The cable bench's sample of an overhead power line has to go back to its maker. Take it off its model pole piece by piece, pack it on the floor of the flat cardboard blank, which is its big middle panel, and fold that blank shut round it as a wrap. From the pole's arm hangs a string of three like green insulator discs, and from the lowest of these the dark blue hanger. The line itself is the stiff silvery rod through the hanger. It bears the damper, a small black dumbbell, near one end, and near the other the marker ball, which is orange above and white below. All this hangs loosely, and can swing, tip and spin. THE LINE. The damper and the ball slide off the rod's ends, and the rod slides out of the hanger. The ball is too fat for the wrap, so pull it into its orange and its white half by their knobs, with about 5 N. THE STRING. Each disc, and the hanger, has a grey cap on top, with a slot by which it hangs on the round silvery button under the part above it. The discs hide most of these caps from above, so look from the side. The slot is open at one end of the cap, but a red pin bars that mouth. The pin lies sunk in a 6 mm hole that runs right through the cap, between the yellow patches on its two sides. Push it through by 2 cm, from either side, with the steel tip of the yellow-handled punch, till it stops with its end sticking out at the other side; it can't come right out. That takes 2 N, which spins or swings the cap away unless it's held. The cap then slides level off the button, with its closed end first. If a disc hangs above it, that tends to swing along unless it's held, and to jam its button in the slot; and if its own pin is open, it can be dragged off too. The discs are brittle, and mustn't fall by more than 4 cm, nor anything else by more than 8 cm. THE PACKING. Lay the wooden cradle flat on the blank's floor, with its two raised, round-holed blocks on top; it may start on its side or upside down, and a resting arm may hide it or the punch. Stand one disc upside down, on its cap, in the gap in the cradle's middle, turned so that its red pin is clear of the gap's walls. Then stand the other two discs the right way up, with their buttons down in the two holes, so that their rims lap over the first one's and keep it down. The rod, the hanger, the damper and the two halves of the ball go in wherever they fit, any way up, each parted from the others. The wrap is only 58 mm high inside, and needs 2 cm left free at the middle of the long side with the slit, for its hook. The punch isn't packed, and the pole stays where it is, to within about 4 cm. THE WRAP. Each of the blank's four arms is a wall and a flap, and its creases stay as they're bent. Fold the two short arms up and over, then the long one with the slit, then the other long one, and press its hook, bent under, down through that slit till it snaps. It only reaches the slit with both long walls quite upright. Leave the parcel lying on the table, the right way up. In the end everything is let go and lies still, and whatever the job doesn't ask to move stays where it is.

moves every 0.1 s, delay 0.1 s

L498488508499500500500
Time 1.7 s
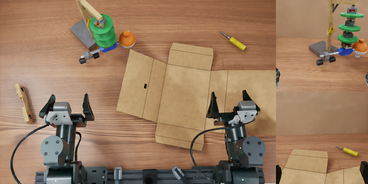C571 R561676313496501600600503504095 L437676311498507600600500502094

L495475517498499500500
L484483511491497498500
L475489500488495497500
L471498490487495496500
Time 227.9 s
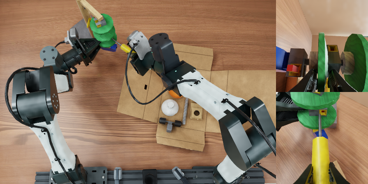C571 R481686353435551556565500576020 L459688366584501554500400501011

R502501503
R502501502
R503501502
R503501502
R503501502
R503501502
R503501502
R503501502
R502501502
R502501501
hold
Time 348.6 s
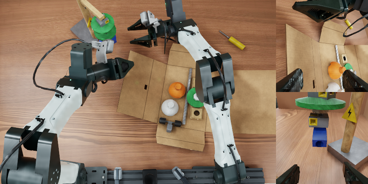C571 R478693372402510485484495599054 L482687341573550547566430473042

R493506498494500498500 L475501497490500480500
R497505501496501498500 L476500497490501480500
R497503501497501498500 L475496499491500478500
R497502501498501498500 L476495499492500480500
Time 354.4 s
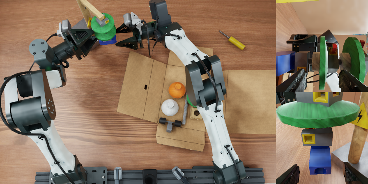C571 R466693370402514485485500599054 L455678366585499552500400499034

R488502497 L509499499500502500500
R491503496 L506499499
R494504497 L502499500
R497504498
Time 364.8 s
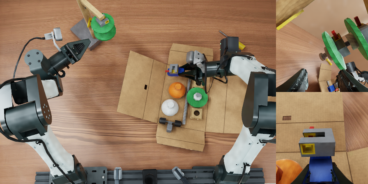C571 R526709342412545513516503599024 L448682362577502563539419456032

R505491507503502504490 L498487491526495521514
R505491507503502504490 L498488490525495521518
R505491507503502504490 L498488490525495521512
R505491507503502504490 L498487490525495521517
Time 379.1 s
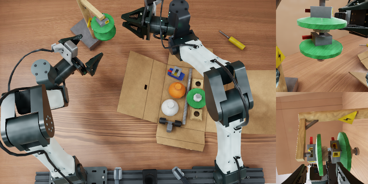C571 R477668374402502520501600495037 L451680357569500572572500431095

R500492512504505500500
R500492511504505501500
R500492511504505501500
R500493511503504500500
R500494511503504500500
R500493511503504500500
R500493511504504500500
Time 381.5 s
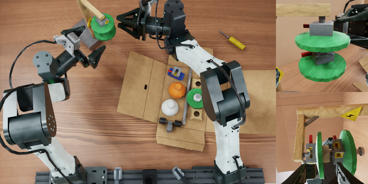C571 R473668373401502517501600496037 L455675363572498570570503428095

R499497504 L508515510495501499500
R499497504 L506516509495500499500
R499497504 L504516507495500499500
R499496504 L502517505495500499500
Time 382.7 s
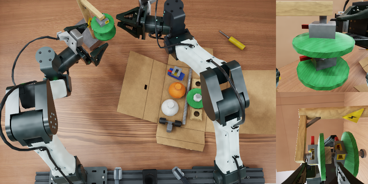C571 R472667373401501517501600498037 L457675365573499569569503427095

L502514503496500499500
L502514503496500499500
L502514503496500499500
L502514503496500499500
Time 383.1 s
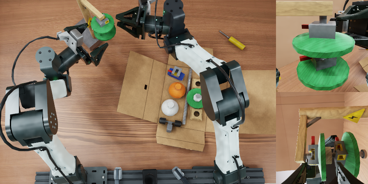C571 R472667373401501516501600499037 L457675365573499569569503427095

L502511502497500499500
L501507501
L500503501
hold
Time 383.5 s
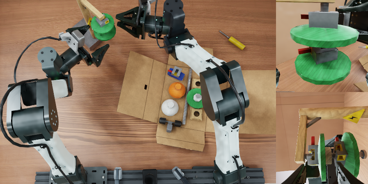C571 R472667374401501517501600499037 L457678365573500568568501427095

hold
hold
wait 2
R497500497500499500500 L505500505
R493500494500498500500 L510500508
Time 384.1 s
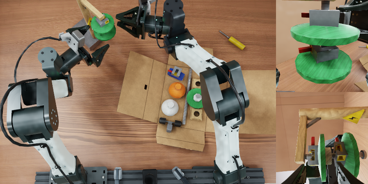C571 R472667374401501517501600499037 L457679366573500569569501427095

R491500493 L512500510
R493500494500498500500 L507502507
R495500496 L504503506
R497500497499499500500 L503503506
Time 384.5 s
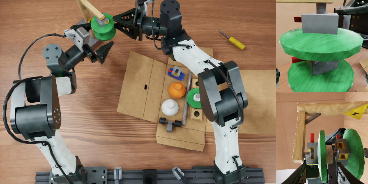C571 R469667372401501515501600499037 L461678368573499568568502427095

R496500496500498500500 L505503506
R495500495 L506503506
R494500495 L506502506
R495500495 L505503506
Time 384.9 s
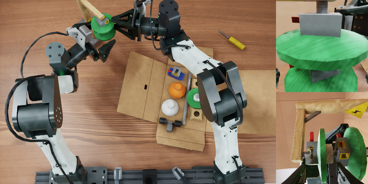C571 R468667371401502514501600499037 L463678370573499568568501427095

R497500497 L502502504
L500503502
L499503501
L500503501
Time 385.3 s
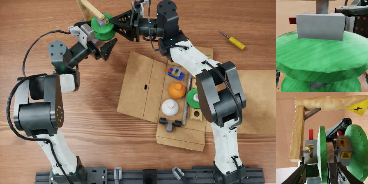C571 R467667370401502513501600499037 L464678371573499569569501427095

L500503501
L500502501
L500502501
L500502500
L500502500
L500503500
L500503500
L500503500
L500503500
R500501499499499500463 L500503500498500500460
R500501499499499500463 L500502500498500500460
R500501499499499500487 L500501500499500500460
R501500499499499500493 L499501499499500500460
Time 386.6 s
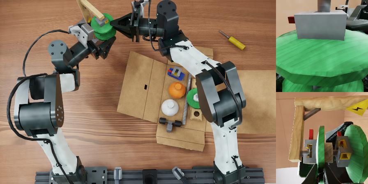C571 R467667370401502513501600499008 L464678371573500569569500427078

R501500499499499500493 L499501499499500500460
R501500500499500500493
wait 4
L499500498500502500490
L499499496500503500490
L498500493500505500490
L497500491500507500490
L495500488500509500490
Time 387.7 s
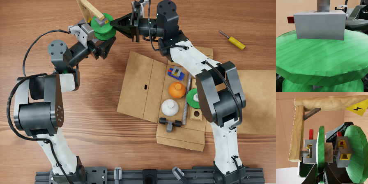C571 R467667370401502513501600499008 L464678371574500568568500426078

L493500487500510500490
L492500486500510501490
L492500486500510501490
L494500489500508501490
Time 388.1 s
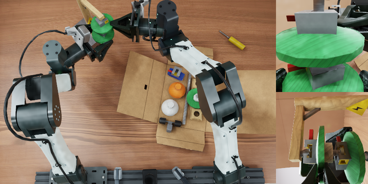C571 R467667370401502513501600499008 L463679368578501562562500422078

L493500489500507500490
L493500489501506500490
L492500489501506501490
L492500489501506501490
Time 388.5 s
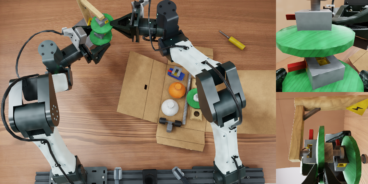C571 R467667370401502513501600499008 L461678366582501557557499418078

L493500489501506501490
L494499490501505501490
L496499492501504501490
L497498494502503501490
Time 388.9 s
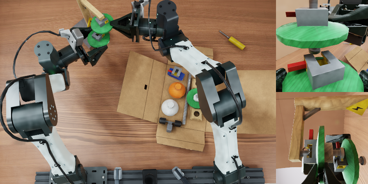C571 R467667370401502513501600499008 L459679364584502554554498416078

L498497496503502501490
L497497497503501501490
L497497497503501501490
L497497497503501501490
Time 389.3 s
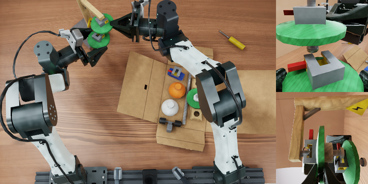C571 R467667370401502513501600499008 L459679363585502552552497415078

L497497497503501501490
L497497497503501501490
L497497497503501501490
L497497498503501501490
L499498498
hold
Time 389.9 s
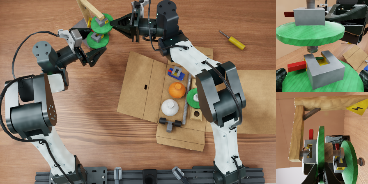C571 R467667370401502513501600499008 L459679363585502552552499415078

hold
hold
R500500500500500500524 L492500490
R500500500500500500524 L484502480
R500500500500500500517 L478505472
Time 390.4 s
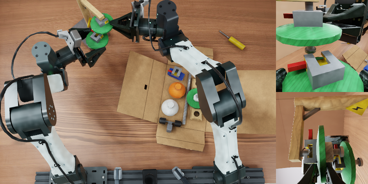C571 R467667370401502513501600498022 L457679361586501552552500414078

L479502468
R508500505501502500500 L502494469499502501490
R515500511501503500500 L523490470498503502490
R518500513501504500500 L532488475500503504490
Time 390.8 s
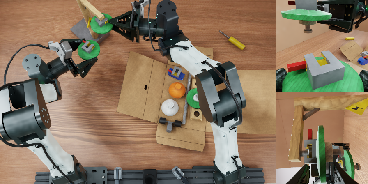C571 R467667370401502513502600498031 L451681353585503553553496415078

R523499516501505501500 L538489478503503506490
R524499517501505501500 L538492479503502506490
R521499515501505500500 L534494482503500506490
R515498502504501496500 L533494482502500506490
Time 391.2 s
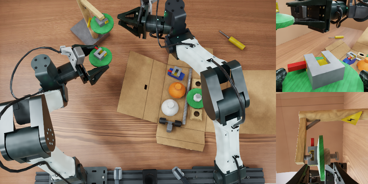C571 R474667375402502519501600498031 L463679344588507548548496412078

R509496490508498491500 L534494481501499506490
R505489483514496490500 L532494482502499505490
R505475479522495490505 L533494482502499505490
R505471478525494490505 L534497481499499505490
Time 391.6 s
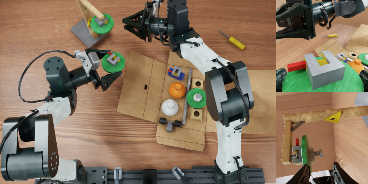C571 R477673374402512518511599491031 L473677338588511546546498411078

R505475480524493490500 L532498482498499505490
R505479479525493488500 L518498490501498504490
R505479478527492486500 L506500497501497503490
R505471478531491486500 L501504499500497502490
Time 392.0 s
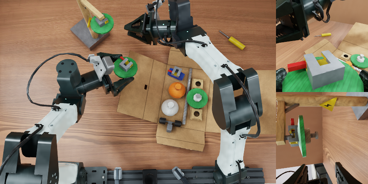C571 R480672367404524514525597501035 L484675333589515543544499410078

R503463479535490486500 L502503497
R501461479536489486506 L502501496
R500464479535489485506 L503501496
R500468479534489484505 L503500496
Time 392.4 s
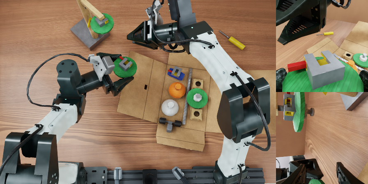C571 R483671356410542509543588519039 L483676334587517546546499411078

R501471480533490484500 L503500496
R502472480532490483500 L503500496
R503473481530490483500 L503500496
R503474481529490483505 L503500496
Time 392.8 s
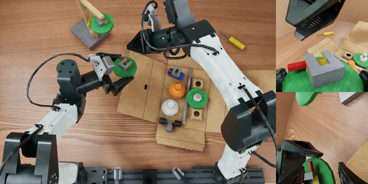C571 R485668346419557510556572541042 L483676334587516546546499411078

R504474481528490483505 L502501496
R504475481527490483500 L501502498
R504475482527491483500 L501502499
R502477490522493488500
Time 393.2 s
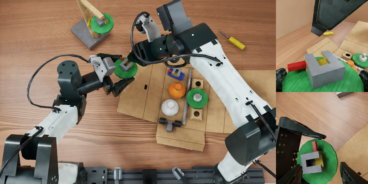C571 R486666337430570514563551559047 L484676333587517546546500411078

R503479492519494490500
R504482493516495491500
R502482491516495491500
R501481491515495493500
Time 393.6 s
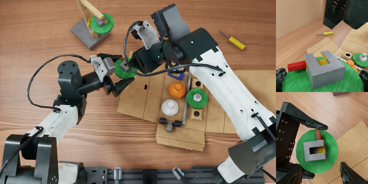C571 R488664333439577520565534568047 L484676333587517546547500411078

R500483494511496496500
R499489496509497496505
R496494497508497496505
R494496495509496495500
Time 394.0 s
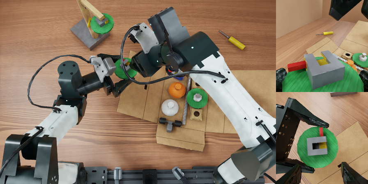C571 R488662332443579525565524572050 L484676333587517546547500411078

R494497494509496495500
R496497495507497496500
R497495498506498498500
R498494499505498499500
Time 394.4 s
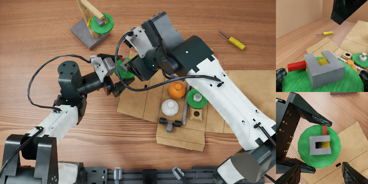C571 R487663330447580526564518574051 L484676333587517546547500411078

R498493499504498500500
R497493498504498501500
R497493498504498501500
R497493498504498501500
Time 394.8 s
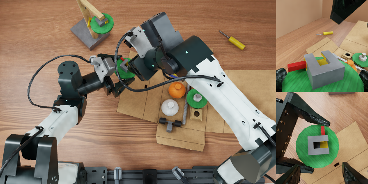C571 R487664330448581528565516574051 L484676333587517546546500411078

R497493498503498501500
R497492498503498501500
R496492497503497501500
R496492498503498501500
R496492498503498501500
R496492498503498501500
R496492498503497501500
R497490497504497502500
R498487497504498502500
R498487497504498502500
